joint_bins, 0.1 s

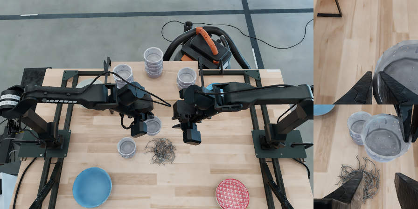R joints 0 89 85 -47 -1 -2, 3 -48 261, -2 64 -76, 100 3 0, 27. L joints 8 89 69 -29 2 3, 55 40 199, 5 -64 -76, -100 -7 0, 6. Camera -298 4 1022, 44 2 -90, 0 -100 -2

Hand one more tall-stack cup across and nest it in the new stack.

122 108 113 127 131 133 88 128 111 102 137 130 130 0
